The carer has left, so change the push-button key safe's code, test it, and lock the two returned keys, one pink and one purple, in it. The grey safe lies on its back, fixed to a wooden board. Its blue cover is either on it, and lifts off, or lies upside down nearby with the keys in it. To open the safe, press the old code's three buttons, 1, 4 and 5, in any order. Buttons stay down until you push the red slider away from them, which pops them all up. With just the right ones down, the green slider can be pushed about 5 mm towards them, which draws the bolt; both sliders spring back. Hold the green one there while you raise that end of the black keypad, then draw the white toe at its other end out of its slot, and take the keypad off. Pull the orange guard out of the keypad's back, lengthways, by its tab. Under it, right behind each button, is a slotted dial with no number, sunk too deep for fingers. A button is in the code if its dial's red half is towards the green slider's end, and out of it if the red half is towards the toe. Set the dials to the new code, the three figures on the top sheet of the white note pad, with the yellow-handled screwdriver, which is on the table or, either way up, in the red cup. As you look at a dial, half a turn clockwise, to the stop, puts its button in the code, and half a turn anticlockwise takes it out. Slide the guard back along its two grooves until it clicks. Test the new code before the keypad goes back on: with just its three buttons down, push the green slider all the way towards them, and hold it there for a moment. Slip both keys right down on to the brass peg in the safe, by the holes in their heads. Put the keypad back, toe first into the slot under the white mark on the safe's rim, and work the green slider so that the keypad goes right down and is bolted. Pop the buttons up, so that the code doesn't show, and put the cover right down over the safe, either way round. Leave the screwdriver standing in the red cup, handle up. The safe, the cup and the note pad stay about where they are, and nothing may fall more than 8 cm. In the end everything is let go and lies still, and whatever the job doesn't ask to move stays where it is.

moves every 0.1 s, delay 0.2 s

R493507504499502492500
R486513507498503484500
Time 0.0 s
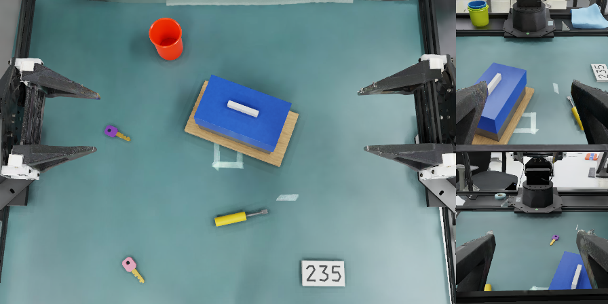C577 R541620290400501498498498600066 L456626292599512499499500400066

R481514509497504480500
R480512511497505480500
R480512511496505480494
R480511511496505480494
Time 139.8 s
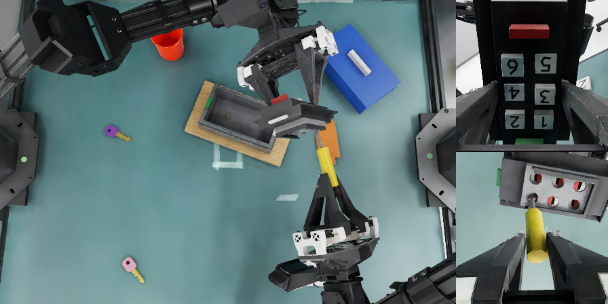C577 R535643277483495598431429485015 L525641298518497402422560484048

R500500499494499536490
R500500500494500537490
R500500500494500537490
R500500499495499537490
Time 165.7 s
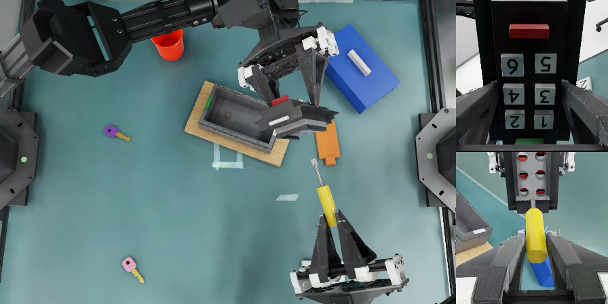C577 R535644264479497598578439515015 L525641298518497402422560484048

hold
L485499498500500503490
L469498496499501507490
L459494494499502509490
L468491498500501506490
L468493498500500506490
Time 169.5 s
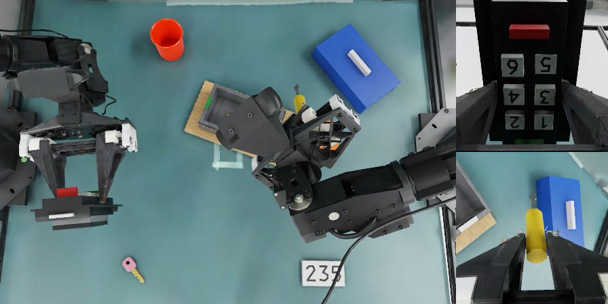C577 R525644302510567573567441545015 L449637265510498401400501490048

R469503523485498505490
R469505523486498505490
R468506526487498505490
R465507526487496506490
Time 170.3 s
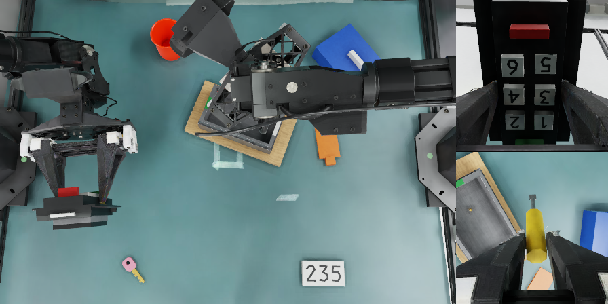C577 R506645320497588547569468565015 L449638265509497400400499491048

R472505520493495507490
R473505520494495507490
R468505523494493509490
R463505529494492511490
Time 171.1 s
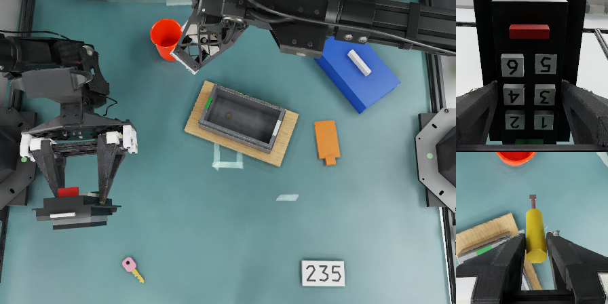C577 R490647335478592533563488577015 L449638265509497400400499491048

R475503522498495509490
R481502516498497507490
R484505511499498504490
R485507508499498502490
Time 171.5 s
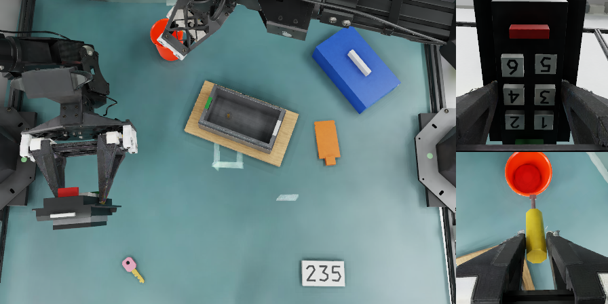C577 R482648341469591529558494581015 L449638265509497400400499491048

R487508507
R489507507
R490506507
R489506508499499502490
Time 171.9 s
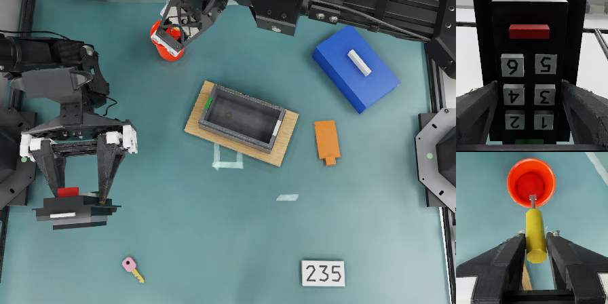C577 R480651342468591527557495582015 L449638265509497400400499491048

R489506508
R490504507
R492502505
R493500504
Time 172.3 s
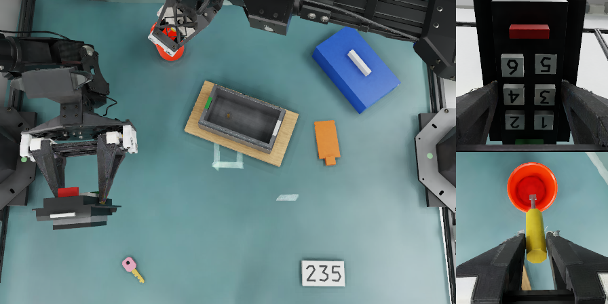C577 R478653343468591526556496582015 L449638265509497400400499491048

R494499504
R494499504
R494499504
R495498504
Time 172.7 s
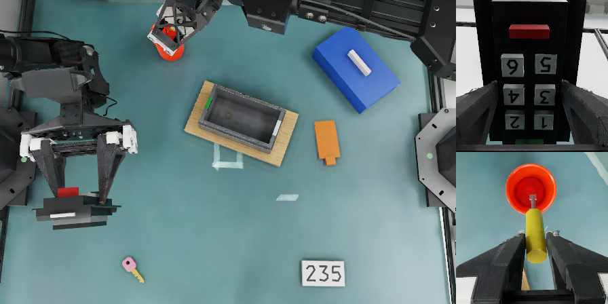C577 R477654344468591526556496583015 L449638265509497400400499491048

R497499502
hold
hold
hold
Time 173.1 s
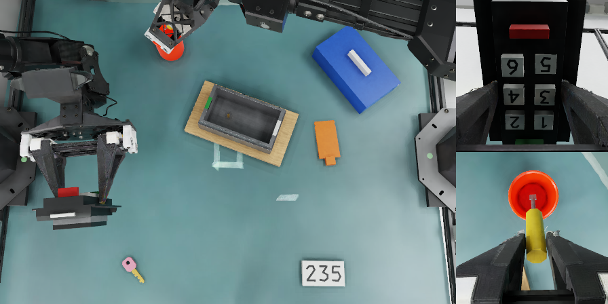C577 R476653345466590526556497583015 L449638265509497400400499491048

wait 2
R497512501499500499490
R496524503498500498490
R496520503
R497518504499500499490
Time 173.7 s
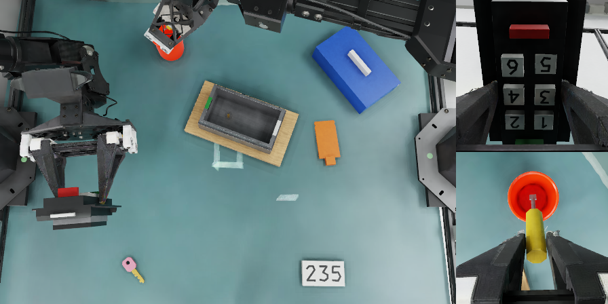C577 R475657345467591525556497583015 L449638265509497400400499491048

R496517503499500499490
R497519503
R498512503
R498509502
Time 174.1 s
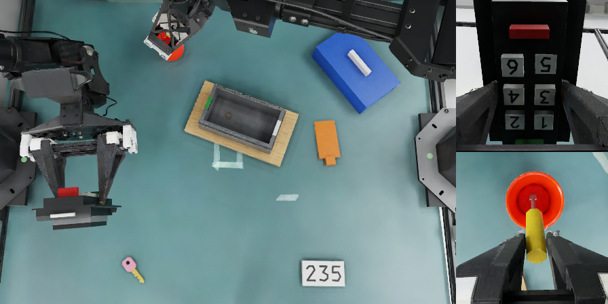C577 R474663346468592524556497583015 L449638265509497400400499491048

R498510502
R498509502
R499507502
R499506502
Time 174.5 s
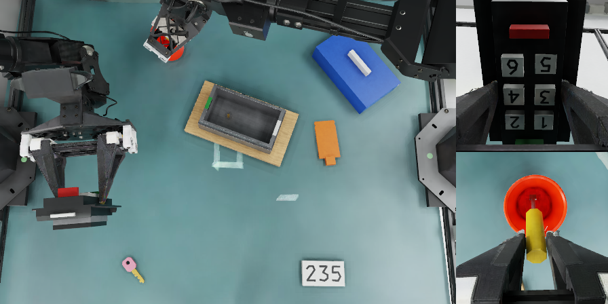C577 R473667346468592524556498583015 L449638265509497400400499491048

R499507502
R499508502
R499506502
R500503501
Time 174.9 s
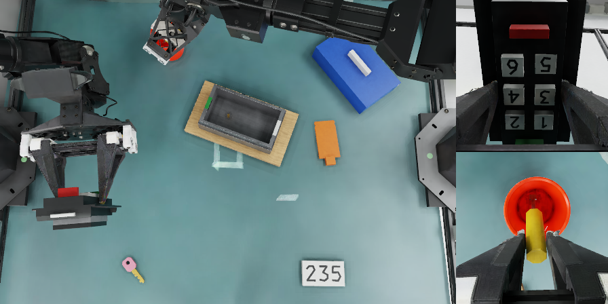C577 R472670347468592524555498583015 L449638265509497400400499491048

hold
hold
hold
hold
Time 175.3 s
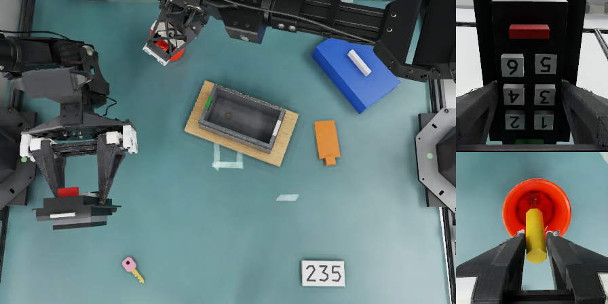C577 R472671347468592524556498583015 L449638265509497400400499491048

hold
hold
R501500500500500499525
R501500500500500499525
R500500500500500499520
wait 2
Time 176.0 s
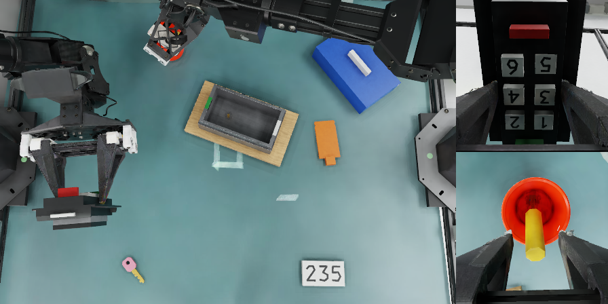C577 R473671347469592524556497583037 L449638265509497400400499491048

hold
hold
hold
hold
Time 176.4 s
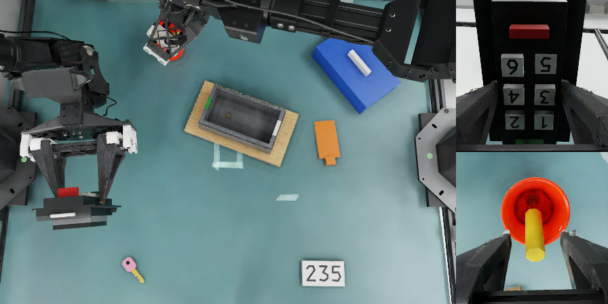C577 R472671347469592524556497583039 L449638265509497400400499491048

R500480500501500503500
R500460501502501507500
R511459491498505506500
R524464481495509504500
R523480482495507502500
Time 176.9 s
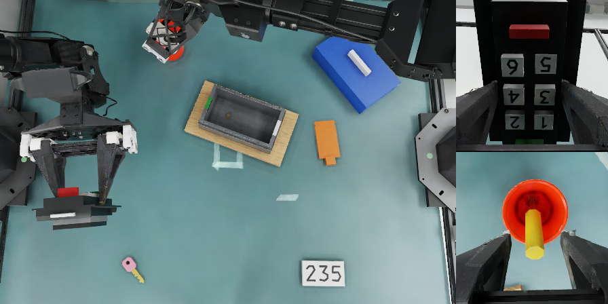C577 R473667347467591524557498582039 L449638265509497400400499491048

R525492478494507500500
R528498472492508498500
R532498468491510498500
R522498476494506499500
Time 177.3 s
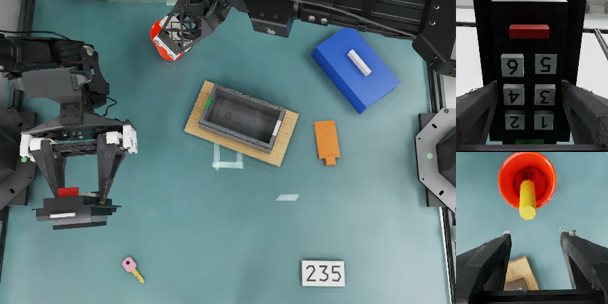C577 R481662343469593522566504575039 L449638265509497400400499491048

R523498477495506499500
R528501474494508498500
R533501469492510497500
R524501476494506498500
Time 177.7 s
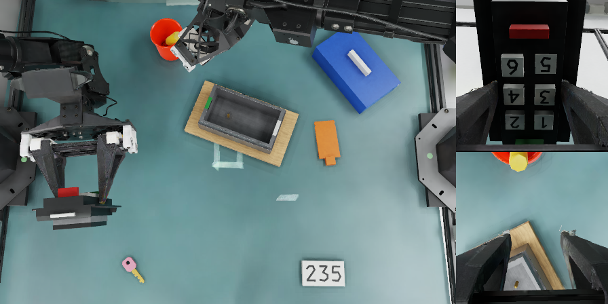C577 R490663336473595518574508567039 L449638265509497400400499491048

R525501476495506498500
R530503474494509497500
R535504469493510497500
R526504476495506498500
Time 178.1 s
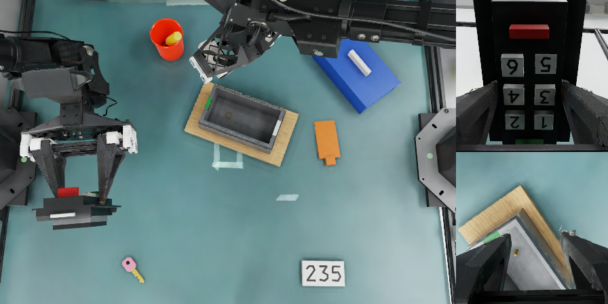C577 R499664329478597513581511558039 L449638265509497400400499491048

R526505477495507498500
R530506474494509497500
R535507470494510496500
R527505476496506497500
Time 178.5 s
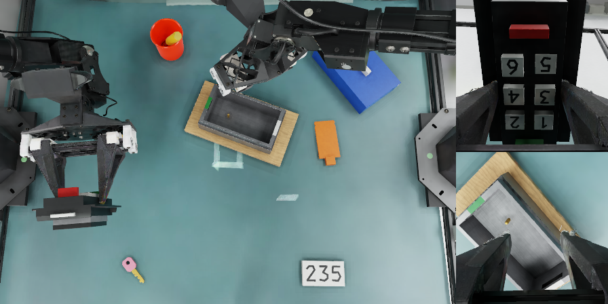C577 R509665320482598509588513546039 L449638265509497400400499491048

R528507476496505496500
R532508475495508496500
R536509471494509496500
R527508477496506496500
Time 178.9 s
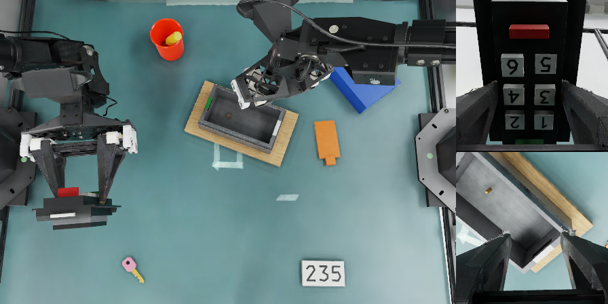C577 R517666314484599506592512537039 L449638265509497400400499491048

R528508477496506496500
R533510475496507496500
R537510471495508495500
R528509477496505496500
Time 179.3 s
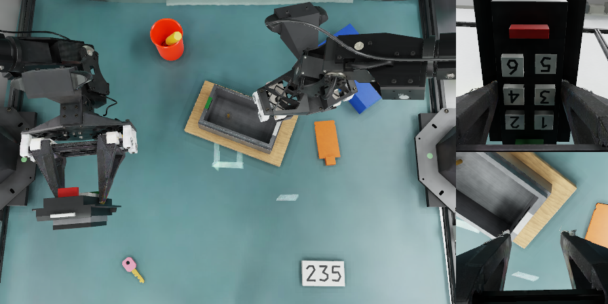C577 R528667306488599502596512525039 L449638265509497400400499491048

R529510478497504495500
R534512476497506495500
R538513472496507494500
R529510478497504495500
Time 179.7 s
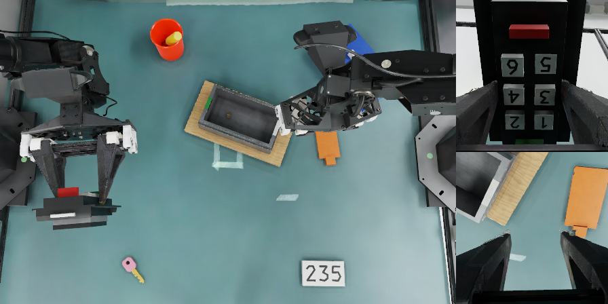C577 R537668299490599499598510516039 L449638265509497400400499491048

R525518483498503495500
R523524486498503496500
R521526487498502496500
R515524491499501496500
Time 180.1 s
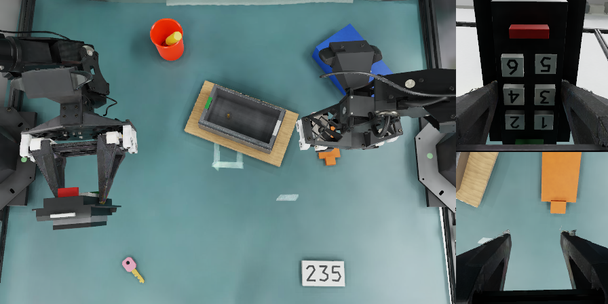C577 R544672293492600496599509510039 L449638265509497400400499491048

R511524494499500496500
R510523496499499496500
R510522497499499496500
R510520497500499495500
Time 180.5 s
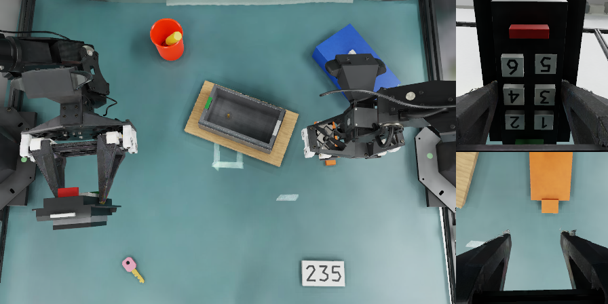C577 R545677291491599495599510509039 L449638265509497400400499491048

R510519498500499495500
R510519498500500495500
R510519497500499495500
R511517498500499495500
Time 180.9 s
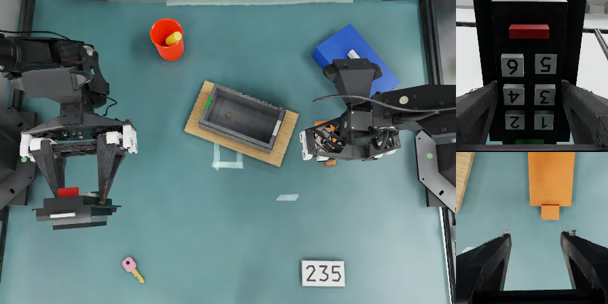C577 R545680291491599495599510509039 L449638265509497400400499491048

R511514497499499495500
R511512497499499496500
R511511497500499496500
R510510498500499496500
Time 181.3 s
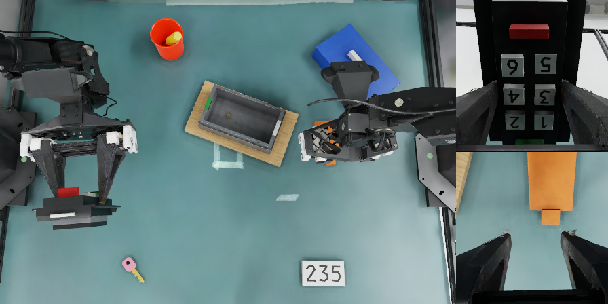C577 R545681291491599495599509509039 L449638265509497400400499491048

R510509498500499495500
R508507498500500496500
R505505498
R503502499
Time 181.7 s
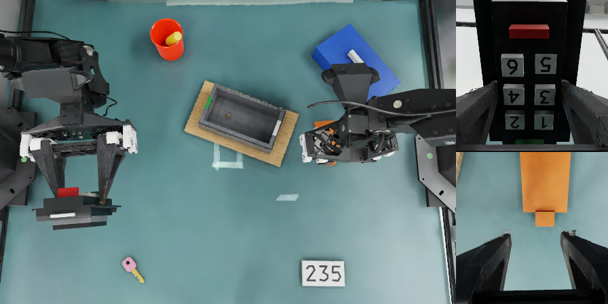C577 R547683290493600495599507509039 L449638265509497400400499491048

hold
hold
hold
hold
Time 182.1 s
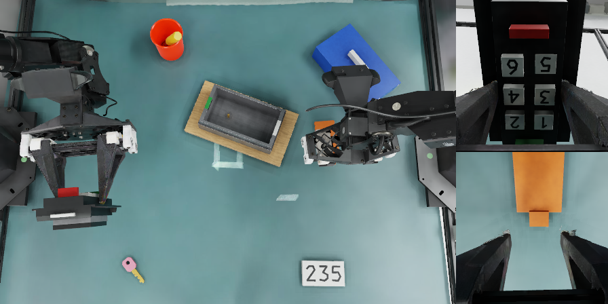C577 R548684290495600495599506509039 L449638265509497400400499491048

R501502502
R501504503501500499500
R501509502501500498500
R501511502501500497500
R500511501
R499506501
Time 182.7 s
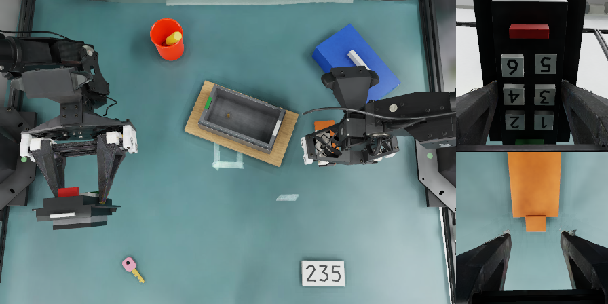C577 R548686291497600496600503509039 L449638265509497400400499491048

R499506500
R500507500500500499500
R501508500
R500508500500500498500
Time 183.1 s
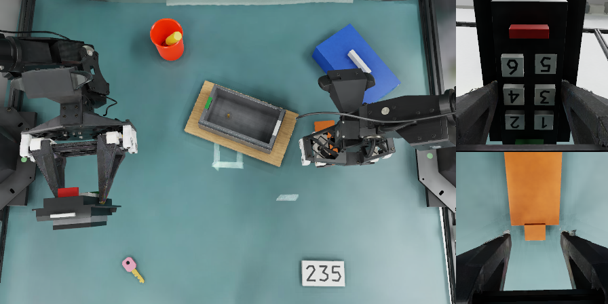C577 R548689291499600496600502509039 L449638265509497400400499491048

R500505500
R499502500
R498500500
R498499500
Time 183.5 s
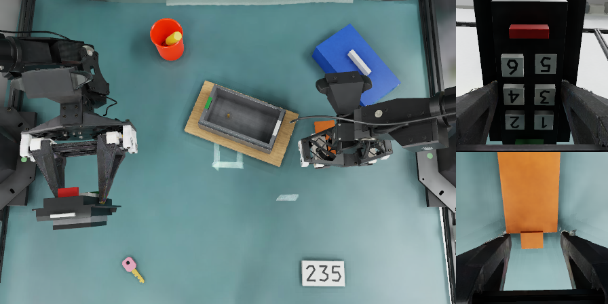C577 R549691291501600496600499509039 L449638265509497400400499491048

R497499500
R497499500
R497499500
R498499500
R498499500
R498499500
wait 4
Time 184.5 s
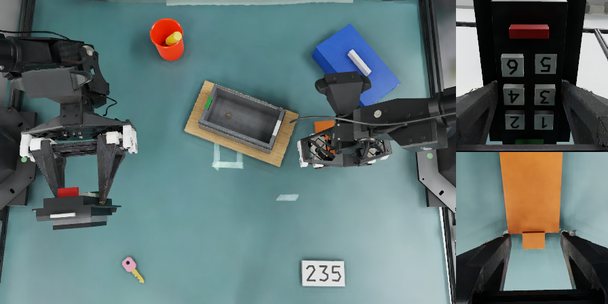C577 R548691291501600496600499509039 L449638265509497400400499491048

R499500501500500500460
R500500500500500500460
R500500500500500500475
R500500500500500500483
R501500500500500500483
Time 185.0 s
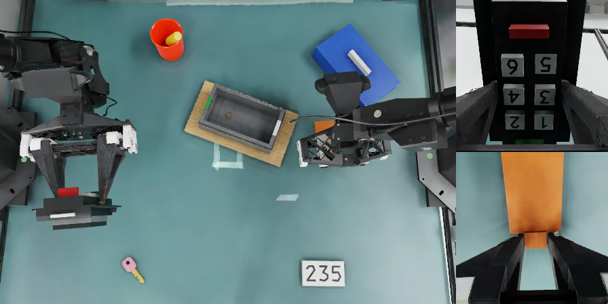C577 R548691291501600496600500509017 L449638265509497400400499491048

R501500501500500500483
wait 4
R500486500500500503490
R500472500500500506490
R497469499503498504490
R496475498506497500490
R492483495512494496490
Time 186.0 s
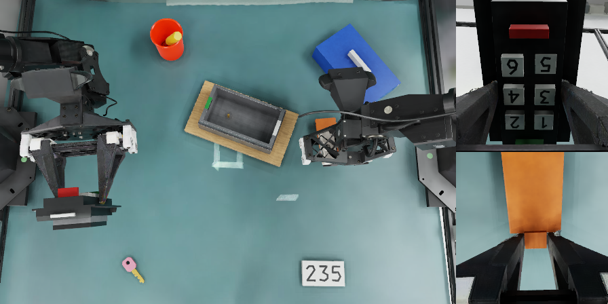C577 R548685291496600497599504509017 L449638265509497400400499491048

R488488494516492494490
R487492494519492493490
R487494495520493493490
R487494496521494494490
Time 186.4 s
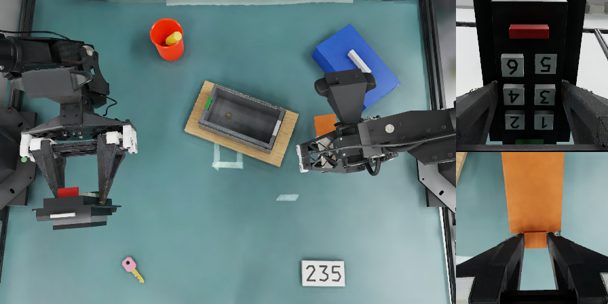C577 R546680289501599511599497515017 L449638265509497400400499491048

R487494496521494496490
R488494496521494498490
R488494497522495499490
R489494497522495501490
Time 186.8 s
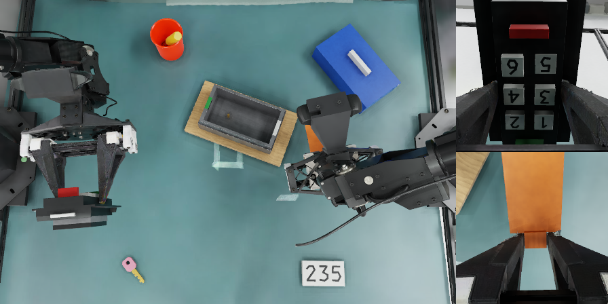C577 R542678288506593535597486519017 L449638265509497400400499491048

R488493496522495502490
R489493497519496503490 L514501507
R491494498517497503490 L527501514500499500490
R492495498516497503490 L536502519500498500490
